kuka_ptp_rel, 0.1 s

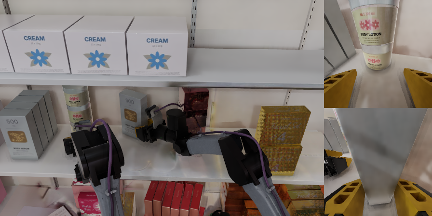R joints 37 143 110 25 -19 -3, 525 240 54, 55 82 -13, 83 -56 0, 47. L joints 30 112 51 53 11 2, 469 456 35, 94 33 -13, 33 -94 -2, 92. Camera -348 123 662, 86 3 -51, 4 -100 0

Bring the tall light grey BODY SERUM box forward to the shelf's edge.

R: PTP_REL {A1 0.08, A2 -1.35, A3 -1.80, A4 0.24, A5 -0.61, A6 -0.03}
R: GRIP(30.4)
L: PTP_REL {A1 0.07, A2 -0.04, A3 0.00, A4 -0.09, A5 0.02, A6 0.11}
L: GRIP(92.8)
